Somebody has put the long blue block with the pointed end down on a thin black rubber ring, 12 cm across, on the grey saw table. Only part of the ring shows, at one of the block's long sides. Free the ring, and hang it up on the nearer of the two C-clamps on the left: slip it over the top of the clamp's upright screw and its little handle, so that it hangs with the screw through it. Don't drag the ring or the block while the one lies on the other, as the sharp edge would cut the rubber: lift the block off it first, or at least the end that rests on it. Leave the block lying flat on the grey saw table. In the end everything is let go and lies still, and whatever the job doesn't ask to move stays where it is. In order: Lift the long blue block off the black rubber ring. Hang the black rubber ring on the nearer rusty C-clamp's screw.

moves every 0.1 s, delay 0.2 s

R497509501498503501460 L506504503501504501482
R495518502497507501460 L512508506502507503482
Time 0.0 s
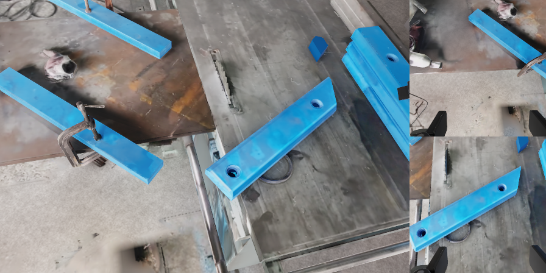C558 R600597344489587548598501521087 L386598304490587549598500520088

R490534503494513502460 L525515511504514506482
R488542504492516502460 L532519514505519508500
R485549505490518503473 L543526518506525510500
R485550505490519503483 L548530521507528511500
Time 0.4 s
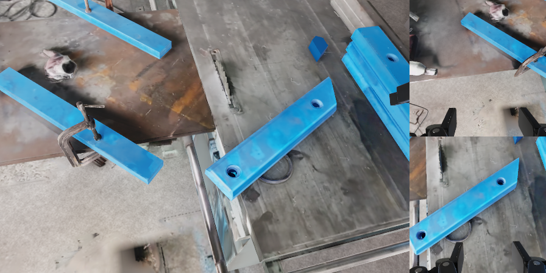C558 R598605345492589544599504510051 L392601307492585552600504509070

R484552505491519503500 L555535521508530512500
R484552505491520503500 L556535519509530512500
R484552505490519503500 L557537515509529512500
R484552505490520503500 L557537514509528512500
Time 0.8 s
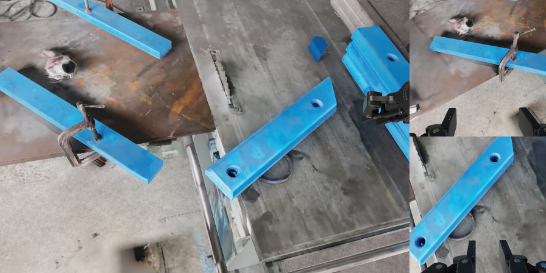C558 R593623346498594534599507486029 L409612314500579561595519475070

R484553504490519503500 L559539511510527512500
R484552504490519502500 L560539511510526511500
R485553504490518503500 L560540508511526511500
R486554505491518503500 L560540508511526511500
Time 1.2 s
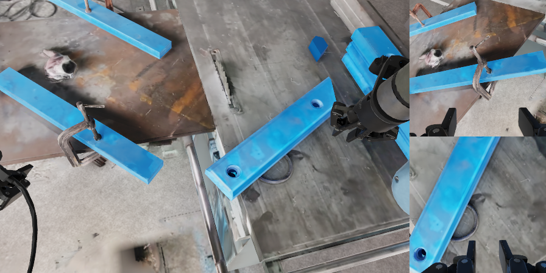C558 R587642348502597522592507461029 L430626319511572568577537448070

R487555504492517503500 L560541506512526511500
R487553503492516502500 L560542507512525511500
R489550502493513502500 L559542505513525511500
R491547502494512501500 L559543505513525511500
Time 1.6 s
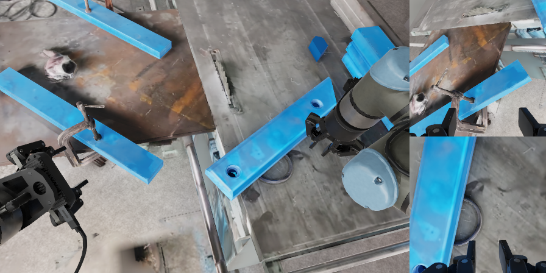C558 R582661350502599511581505441029 L451640322524564573551555434070

R493545502495510501500 L559542504514525510500
R493544503495510501500 L559543504514524510500
R494536502496507501500 L558542504516524510500
R496527501497506501500 L558543504517524510500
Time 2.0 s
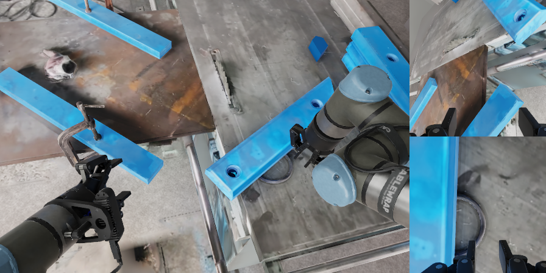C558 R578678350501600503571501430029 L473655325539556573521572434070

R498513500 L557541506518525510500
R500506500 L556541506519525509500
L554541509519523508500
L554543510518521507500
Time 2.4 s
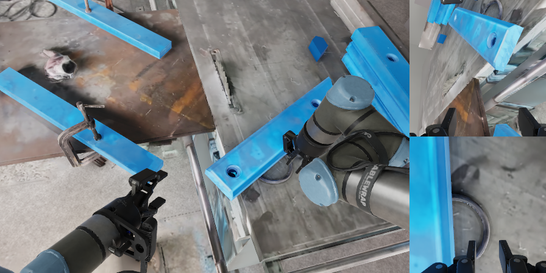C558 R577687351500600500567500425029 L496672327557545569489587453070

L549540512513515506500
L543536513509511504500
L530526511504505502500
L521518508502503501500
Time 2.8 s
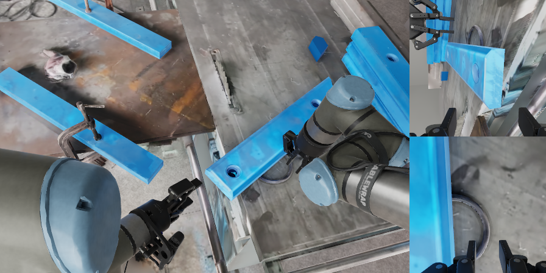C558 R577687351500600500567500425029 L512684331567538564475593472070

L510508503
L504504501
hold
hold
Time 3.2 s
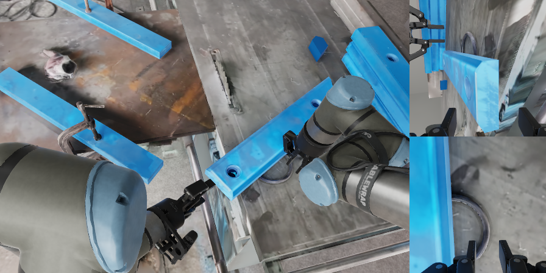C558 R577687351500600500567500425029 L519690333569537562473593476070

L507504506
L514506511
L522508517
L524509518
L522509517
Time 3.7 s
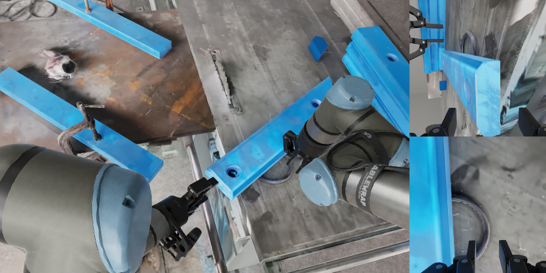C558 R577687351500600500567500425029 L522691336569537562473593476070

L517509515
L513507511
L512507510
L507504505500500500460
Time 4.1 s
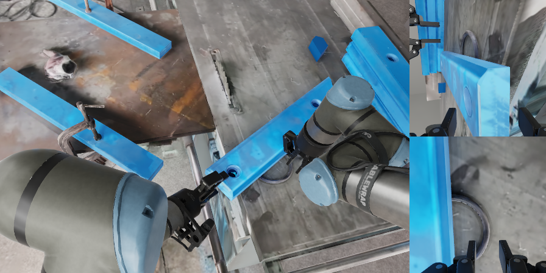C558 R577687351500600500567500425029 L530695342569537562473593476070

L503502503500500500460
L500500500500500500460
L500500500500500500460
L500500500500500500460
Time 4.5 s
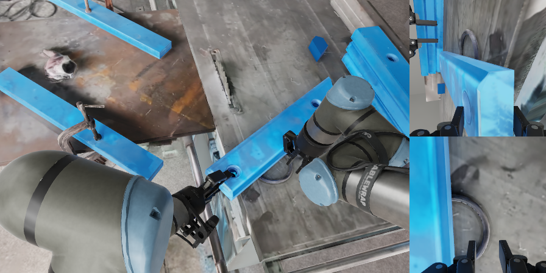C558 R577687351500600500567500425029 L531696344569537562473593476049

L500500500500500500460
L500494500499500501460
L501488501498500502490
L499482503498501502490
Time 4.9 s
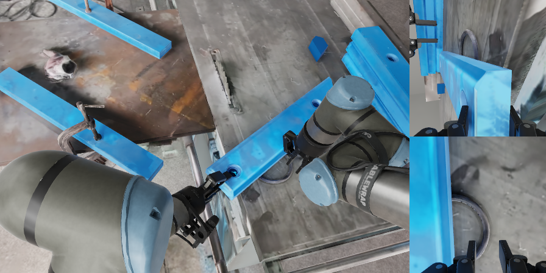C558 R577687351500600500567500425029 L531696344569537562472593475043

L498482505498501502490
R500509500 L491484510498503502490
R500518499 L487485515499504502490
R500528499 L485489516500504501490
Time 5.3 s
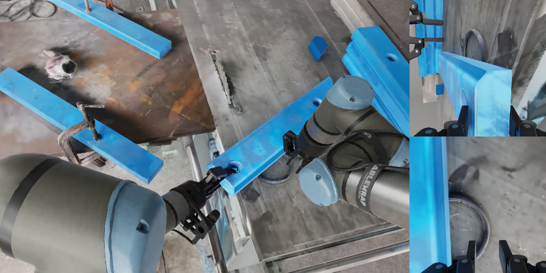C558 R577687351500600500567500425029 L531691345569541560470591473043

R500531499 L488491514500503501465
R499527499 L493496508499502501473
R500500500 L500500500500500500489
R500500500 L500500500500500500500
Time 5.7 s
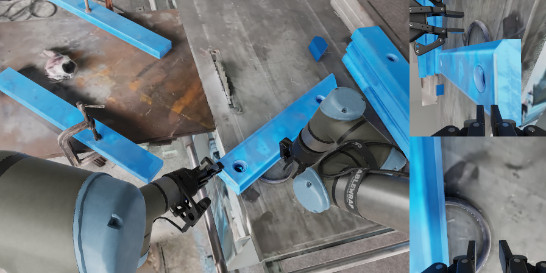C558 R577697351500600500567500425029 L526687350570543557467590473006

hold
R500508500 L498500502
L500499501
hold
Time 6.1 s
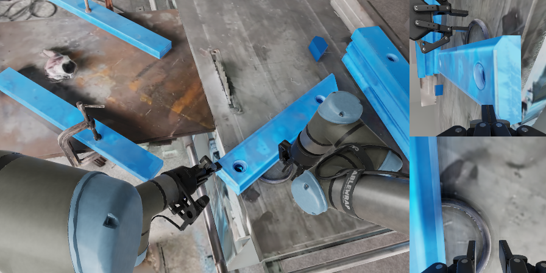C558 R577698351500600500567500425029 L526688350571543556467590473000

L492499494
L485500486501500499500
L486505484507498492540
L494510488512497486540
L503517493516496480540
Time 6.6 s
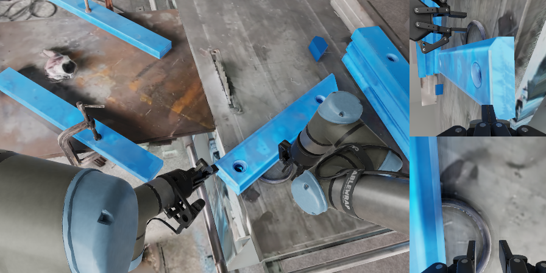C558 R577698351500600500567500425029 L523687347571541557468591474000

L506517496517497480540
L506515497514497483532
L505512497509498488519
L502506498504499494506
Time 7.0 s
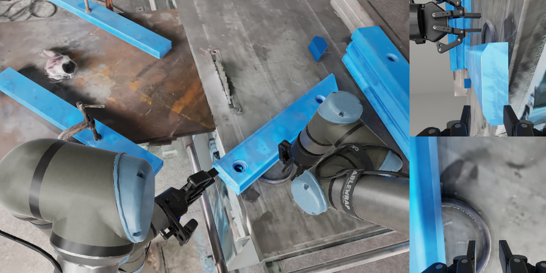C558 R577698351500600500567500425029 L524693345575509566493600495052

L502503500
hold
hold
hold
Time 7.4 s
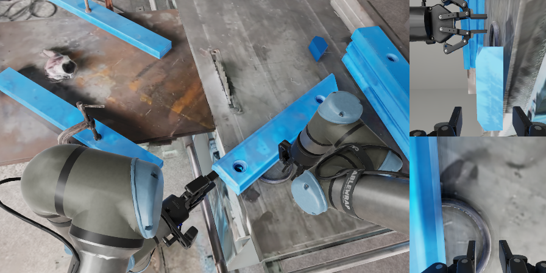C558 R577698351500600500567500425029 L524694344574502567498600498058

hold
L505501505
L511501510
L516501513
L516501513
L514501512
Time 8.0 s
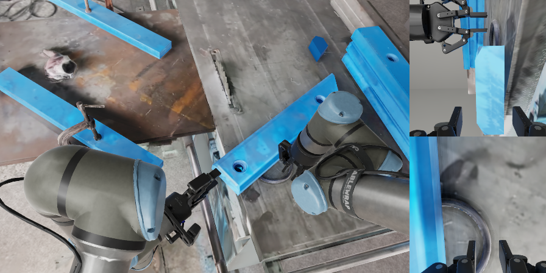C558 R577698351500600500567500425029 L526694347574502567498600498058

L512501510
L509501508
L509501507
L505501505500500500460
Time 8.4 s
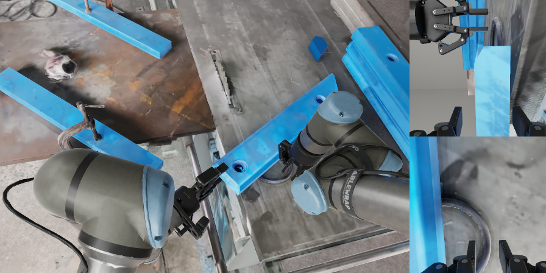C558 R577698351500600500567500425029 L531694351574502567498600498058

L503500502500500500460
L500500500500500500460
L500500500500500500460
L500500500500500500466
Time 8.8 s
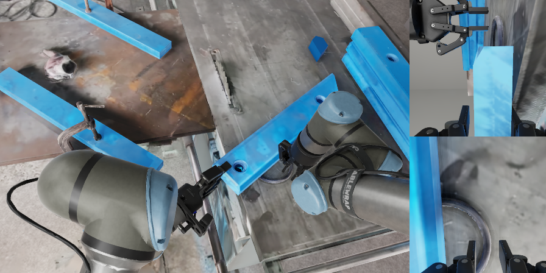C558 R577698351500600500567500425029 L533694352574502567498600498039

L500500500500500500466
L500495500499500501465
L500489500
L499485502498500502490
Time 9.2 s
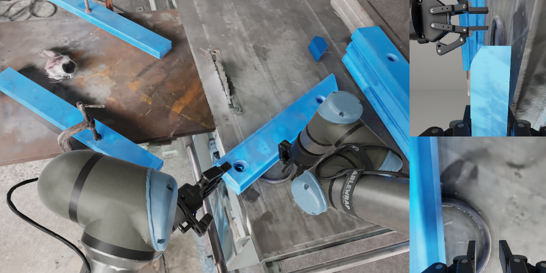C558 R577698351500600500567500425029 L533695352574503567498600498035

L498483504499501502490
L495485507499502502490
L492486510499503502490
R500504500 L490489512
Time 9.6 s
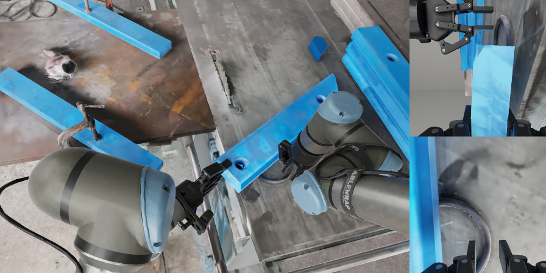C558 R577698351500600500567500425029 L533691353575506566495600496035

R500509500 L490491512499503501490
R500513500 L493495508
R500513499500499500500 L497496504
R500508498 L500497500
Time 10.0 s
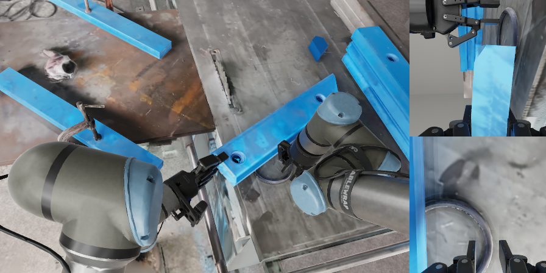C558 R577700351500600500567500425029 L529688357577509563493600494035

R500504498 L500497500
R501502499 L500497500
L500497500
L500498500
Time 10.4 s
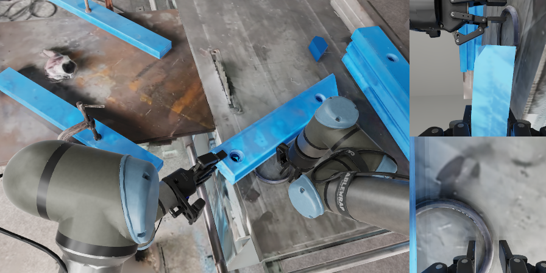C558 R577702351500600500567500426029 L529687357577509563493600494035

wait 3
R501501499
R501502499
R500502499
hold
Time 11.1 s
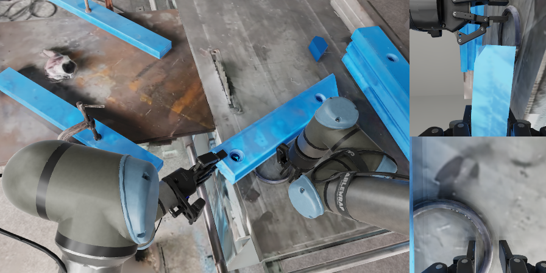C558 R577702350500600500567500426029 L529687357577509563494600494035

R500500500500500500471
R500500500500500500471
R500500500500500500473
R500500500500500500488
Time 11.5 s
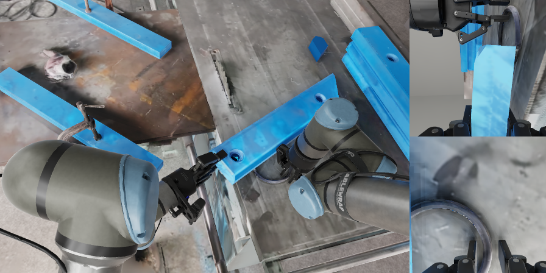C558 R577703350500600500567500426020 L529687357577508563494600494035

R500500500500500500488
R500500500500500500488
R503498496
R507495492
R515495483
R521497477
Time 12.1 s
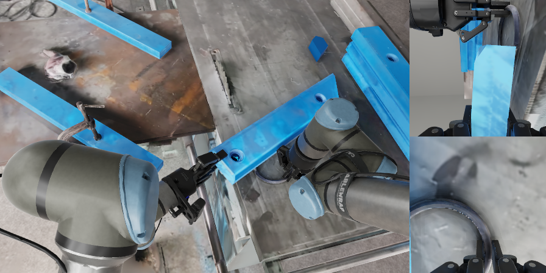C558 R578703350500600500567500426011 L529687357577508563494600494035

R526499471
R526497471
R521482477
R516468483
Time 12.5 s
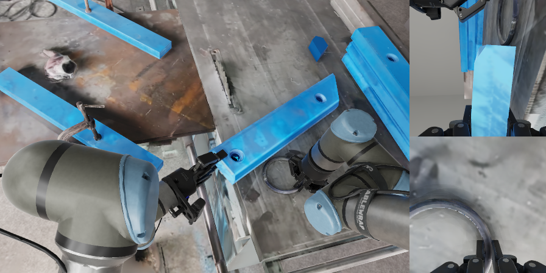C558 R587702340500600500567500426011 L529687357577508563494600494035

R507448493
R501439499
R489435508501496502490
R482438513501494503490
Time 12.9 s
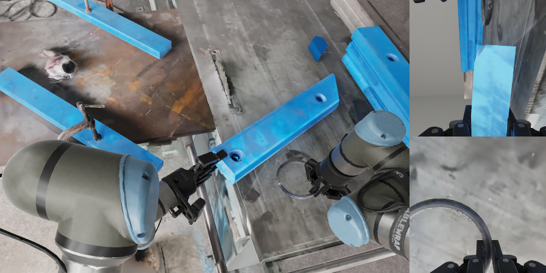C558 R591689335500600500567500426011 L529687357577508563494600494035

R466449524501488505490 L502505498501499499490
R456457531501485506490 L504510495
R446471537501481507490 L505516493501498499490
R444477539501481507490 L505518492500498499490
